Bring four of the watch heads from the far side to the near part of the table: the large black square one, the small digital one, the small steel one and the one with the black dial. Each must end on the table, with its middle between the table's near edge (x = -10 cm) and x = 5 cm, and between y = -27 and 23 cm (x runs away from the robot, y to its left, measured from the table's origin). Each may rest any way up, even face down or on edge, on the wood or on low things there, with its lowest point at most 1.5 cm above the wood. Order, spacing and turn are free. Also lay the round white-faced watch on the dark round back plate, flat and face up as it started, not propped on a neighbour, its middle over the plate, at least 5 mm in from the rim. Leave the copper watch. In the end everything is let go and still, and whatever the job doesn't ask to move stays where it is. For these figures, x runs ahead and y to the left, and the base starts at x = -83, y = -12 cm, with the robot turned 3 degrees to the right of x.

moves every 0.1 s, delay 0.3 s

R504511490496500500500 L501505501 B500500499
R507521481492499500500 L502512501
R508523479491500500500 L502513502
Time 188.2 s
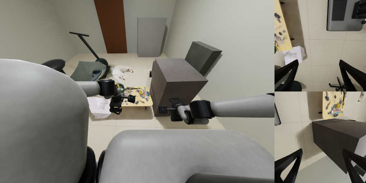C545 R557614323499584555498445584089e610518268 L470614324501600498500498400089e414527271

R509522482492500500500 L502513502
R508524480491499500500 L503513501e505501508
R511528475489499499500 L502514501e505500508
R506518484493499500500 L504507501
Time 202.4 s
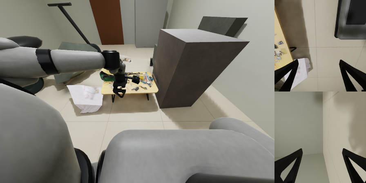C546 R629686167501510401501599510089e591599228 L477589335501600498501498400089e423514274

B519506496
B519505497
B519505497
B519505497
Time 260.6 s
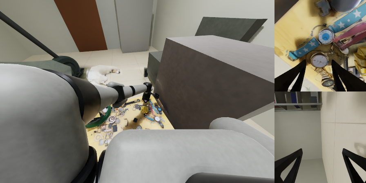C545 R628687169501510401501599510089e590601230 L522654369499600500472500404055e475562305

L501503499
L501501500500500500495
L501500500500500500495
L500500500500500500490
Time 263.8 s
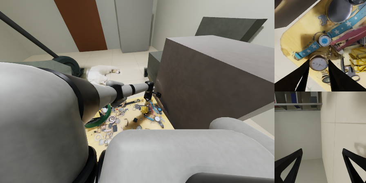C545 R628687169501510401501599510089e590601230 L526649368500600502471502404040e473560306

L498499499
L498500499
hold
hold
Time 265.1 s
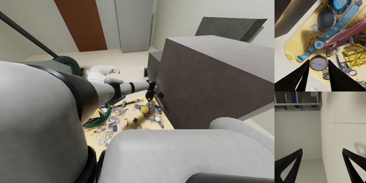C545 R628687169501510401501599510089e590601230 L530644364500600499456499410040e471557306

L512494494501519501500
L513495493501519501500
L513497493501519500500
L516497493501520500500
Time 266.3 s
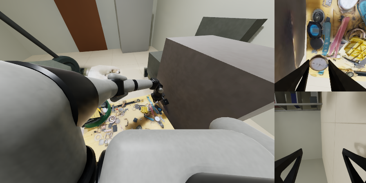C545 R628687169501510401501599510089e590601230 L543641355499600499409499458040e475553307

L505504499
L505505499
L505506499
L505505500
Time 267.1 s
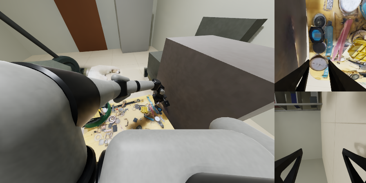C545 R628687169501510401501599510089e590601230 L546643354499600500407499463040e478554307

L503500501
L503500501
L502500500
hold
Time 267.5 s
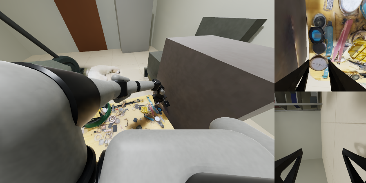C545 R628687169501510401501599510089e590601230 L546643354499600500407499463040e478554307

hold
hold
L501506500
L501512500
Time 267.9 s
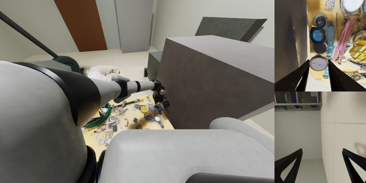C545 R628687169501510401501599510089e590601230 L546643354500600500407500464040e479555307

L501516499
L502515499
L502509499
L503506499
L502506500
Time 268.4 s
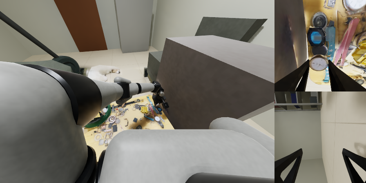C545 R628687169501510401501599510089e590601230 L546649354499600501407499464040e481557306

L501506500
L501505500
L501503501
L502503500
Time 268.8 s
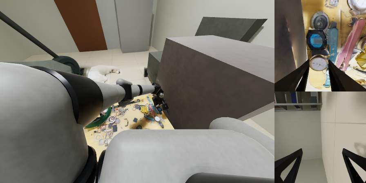C545 R628687169501510401501599510089e590601230 L546652354499600501407499464040e483559306

L502504500
L501504500
L501503500
L501501500500500500514
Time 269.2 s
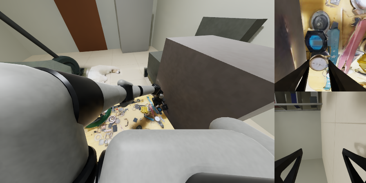C545 R628687169501510401501599510089e590601230 L546654354499600501407499464040e484559305

L501499500500500500512
L500499500500500500508
hold
hold
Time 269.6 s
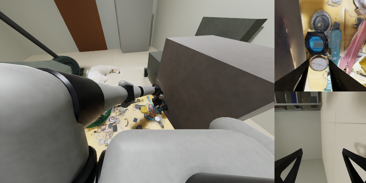C545 R628687169501510401501599510089e590601230 L546655354499600501407499464047e485560305

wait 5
L500490500
L500480500
L493468499
L483462499
L475467498
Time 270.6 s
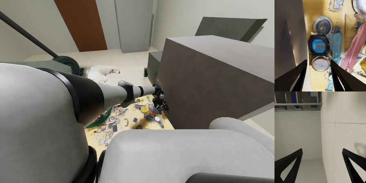C545 R628687169501510401501599510089e590601230 L548653353501600500406501465051e483559305

L471474498
L478488498
L488497501
L495501501
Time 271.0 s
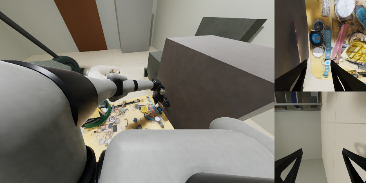C545 R628687169501510401501599510089e590601230 L545639351502600500406502466051e473552307

L497501499
L498501499
L498501499
hold
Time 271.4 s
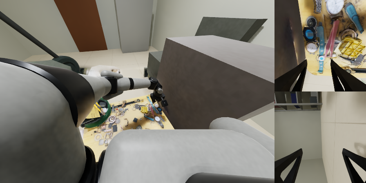C545 R628687169501510401501599510089e590601230 L540637351501600501406501465051e469550307

hold
hold
hold
hold
hold
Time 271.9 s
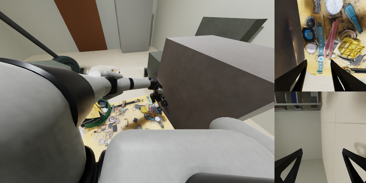C545 R628687169501510401501599510089e590601230 L540637351500600500406500465051e469550307

hold
hold
hold
hold
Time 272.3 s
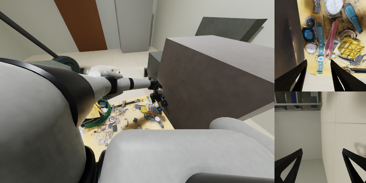C545 R628687169501510401501599510089e590601230 L540637351500600500406500465051e469550307

hold
hold
hold
hold
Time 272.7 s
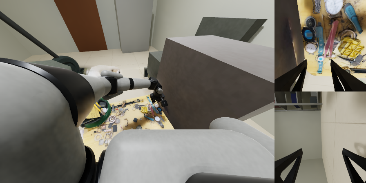C545 R628687169501510401501599510089e590601230 L540637351500600500406500465051e469550307

done
